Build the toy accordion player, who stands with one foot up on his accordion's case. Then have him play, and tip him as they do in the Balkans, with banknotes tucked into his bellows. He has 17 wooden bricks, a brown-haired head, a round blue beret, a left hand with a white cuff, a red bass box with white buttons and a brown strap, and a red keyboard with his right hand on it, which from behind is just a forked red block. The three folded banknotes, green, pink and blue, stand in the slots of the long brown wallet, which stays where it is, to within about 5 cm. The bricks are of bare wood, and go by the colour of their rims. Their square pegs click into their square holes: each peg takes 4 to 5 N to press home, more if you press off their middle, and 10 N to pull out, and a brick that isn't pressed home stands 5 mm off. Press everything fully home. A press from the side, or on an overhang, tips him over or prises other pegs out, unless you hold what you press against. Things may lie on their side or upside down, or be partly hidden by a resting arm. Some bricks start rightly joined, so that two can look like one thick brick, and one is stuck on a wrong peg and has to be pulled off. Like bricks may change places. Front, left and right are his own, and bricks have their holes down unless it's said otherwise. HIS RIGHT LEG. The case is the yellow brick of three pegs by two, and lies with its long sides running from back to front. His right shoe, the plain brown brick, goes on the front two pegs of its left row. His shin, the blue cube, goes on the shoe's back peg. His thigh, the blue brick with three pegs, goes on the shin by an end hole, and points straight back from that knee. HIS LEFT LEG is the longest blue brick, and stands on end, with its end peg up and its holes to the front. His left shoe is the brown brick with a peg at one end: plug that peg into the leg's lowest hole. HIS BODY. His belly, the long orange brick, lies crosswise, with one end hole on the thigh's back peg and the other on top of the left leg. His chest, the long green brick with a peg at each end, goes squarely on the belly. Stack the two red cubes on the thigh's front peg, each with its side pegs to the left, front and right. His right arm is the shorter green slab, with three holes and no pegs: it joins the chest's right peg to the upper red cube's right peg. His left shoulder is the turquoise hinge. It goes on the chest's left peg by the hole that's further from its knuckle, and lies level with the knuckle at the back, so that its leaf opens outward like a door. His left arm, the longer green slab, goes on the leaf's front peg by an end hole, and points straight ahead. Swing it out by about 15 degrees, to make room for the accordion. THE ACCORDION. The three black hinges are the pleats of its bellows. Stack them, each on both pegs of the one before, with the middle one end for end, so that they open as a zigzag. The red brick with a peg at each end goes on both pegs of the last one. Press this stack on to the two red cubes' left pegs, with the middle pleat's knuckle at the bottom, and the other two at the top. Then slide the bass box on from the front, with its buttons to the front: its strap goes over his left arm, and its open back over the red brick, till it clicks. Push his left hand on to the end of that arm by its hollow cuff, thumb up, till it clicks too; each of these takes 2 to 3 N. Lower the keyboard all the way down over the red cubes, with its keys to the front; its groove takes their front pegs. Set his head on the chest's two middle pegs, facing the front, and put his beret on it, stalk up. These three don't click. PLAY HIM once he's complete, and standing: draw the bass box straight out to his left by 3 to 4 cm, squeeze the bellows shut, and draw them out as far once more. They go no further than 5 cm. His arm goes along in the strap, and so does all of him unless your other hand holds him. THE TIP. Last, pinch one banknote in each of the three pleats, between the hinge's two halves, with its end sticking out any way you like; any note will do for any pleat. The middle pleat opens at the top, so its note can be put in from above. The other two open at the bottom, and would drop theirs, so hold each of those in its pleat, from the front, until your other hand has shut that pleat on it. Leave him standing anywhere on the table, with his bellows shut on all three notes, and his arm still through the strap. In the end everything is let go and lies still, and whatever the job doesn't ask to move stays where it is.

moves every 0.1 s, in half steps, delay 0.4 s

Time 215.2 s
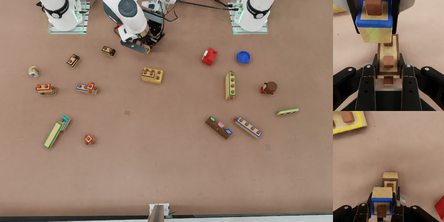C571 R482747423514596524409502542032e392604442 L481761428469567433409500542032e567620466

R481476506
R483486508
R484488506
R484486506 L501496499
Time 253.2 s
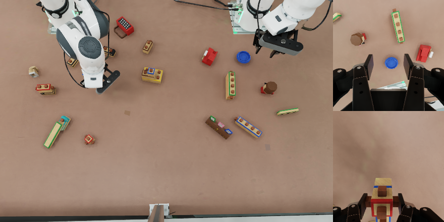C571 R424736366478596516431497427054e379604434 L597684367500600500406500535052e664603467

R559478514503558494490
R559478514503558494490
R560478513503558494490
R560478513502558493490
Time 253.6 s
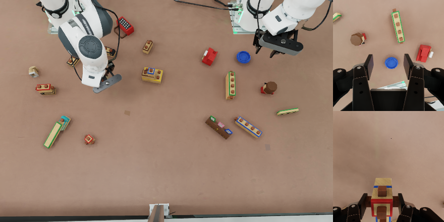C571 R432732368484597521413496450054e379604434 L597684367500600500406500535052e664603467

R559478511502558493490
R557478513502558493490
R558476510500558494490
R558476507499558493490
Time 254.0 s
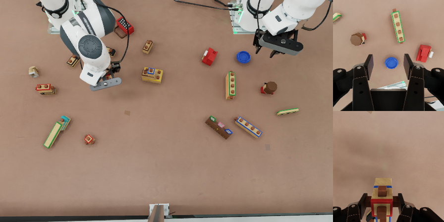C571 R439730370491597524403496477054e380604434 L597684367500600500406500535052e664603467

R559474506499558493490
R558472507498558491490
R555470507496560493490
R552468507496560493490
